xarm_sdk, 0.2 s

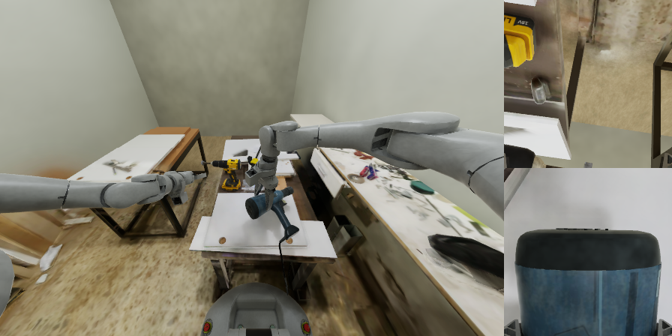R 506 -24 175, -1 6 -100, 84 54 2, 88. L 639 333 218, 84 -2 -54, -6 99 -14, 98. Base. Camera 50 25 704, 81 0 -59, 0 -100 0
right.set_servo_cartesian([506.3, -24.2, 175.1, 178.7, -3.3, 122.9])
right.set_gripper_position(621)
left.set_servo_cartesian([638.8, 333.5, 217.9, -165.2, 56.1, -164.0])
left.set_gripper_position(694)
base.move(0.0, 0.0, 0.0)

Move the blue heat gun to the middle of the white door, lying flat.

right.set_servo_cartesian([519.2, 15.0, 165.2, 178.9, -3.7, 124.8])
right.set_gripper_position(331)
left.set_servo_cartesian([638.8, 333.7, 217.9, -165.3, 56.1, -164.1])
left.set_gripper_position(705)
